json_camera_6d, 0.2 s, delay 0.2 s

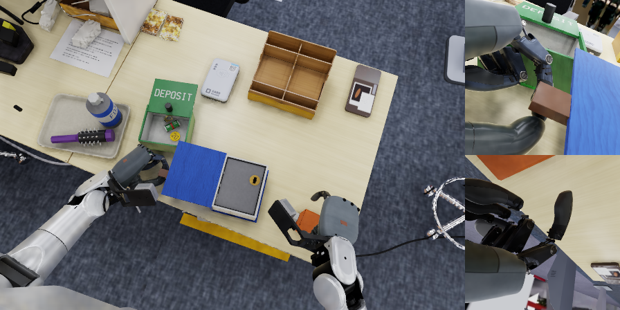R 182 145 772, -19 20 96, 35 -90 26, 76, tips 22 87 51, 6 178 133, -22 86 78, -43 102 81, -63 119 75. L -169 53 838, 76 26 60, -36 93 5, 0, tips 21 -62 66, 12 -118 126, -18 -102 59, -38 -117 64, -56 -130 67. Camera 851, 0 -30 -96
{"right": {"position": [0.182, 0.145, 0.772], "rotation": [-0.918, -0.384, -0.099, 0.349, -0.901, 0.258], "gripper": 0.076, "thumb": [0.022, 0.087, 0.051], "index": [0.006, 0.178, 0.133], "middle": [-0.022, 0.086, 0.078], "ring": [-0.043, 0.102, 0.081], "little": [-0.063, 0.119, 0.075]}, "left": {"position": [-0.169, 0.053, 0.838], "rotation": [0.541, 0.255, -0.801, -0.363, 0.930, 0.052], "gripper": 0.000, "thumb": [0.021, -0.062, 0.066], "index": [0.012, -0.118, 0.126], "middle": [-0.018, -0.102, 0.059], "ring": [-0.038, -0.117, 0.064], "little": [-0.056, -0.130, 0.067]}}

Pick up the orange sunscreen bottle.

{"right": {"position": [0.199, 0.164, 0.782], "rotation": [-0.906, -0.417, 0.072, 0.420, -0.867, 0.267], "gripper": 0.084, "thumb": [0.022, 0.088, 0.051], "index": [0.006, 0.178, 0.133], "middle": [-0.022, 0.086, 0.078], "ring": [-0.043, 0.102, 0.081], "little": [-0.063, 0.119, 0.075]}, "left": {"position": [-0.169, 0.053, 0.838], "rotation": [0.541, 0.258, -0.801, -0.364, 0.930, 0.054], "gripper": 0.000, "thumb": [0.021, -0.062, 0.066], "index": [0.012, -0.118, 0.126], "middle": [-0.018, -0.102, 0.059], "ring": [-0.038, -0.117, 0.064], "little": [-0.056, -0.130, 0.067]}}
